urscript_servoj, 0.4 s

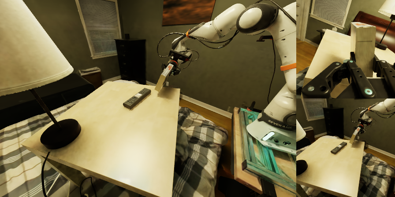R joints -23 39 6 -92 64 71 27, 582 75 89, -21 98 -1, 93 20 31, 32. Camera 317 669 336, 48 -66 -57, -82 -57 -4
servoj([-0.4088, 0.6766, 0.0984, -1.5992, 1.1101, 1.2464, 0.4749])
rq_move(162)

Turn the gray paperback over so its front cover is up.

servoj([-0.3595, 0.7072, 0.0325, -1.5394, 1.1332, 1.1637, 1.3550])
rq_move(255)
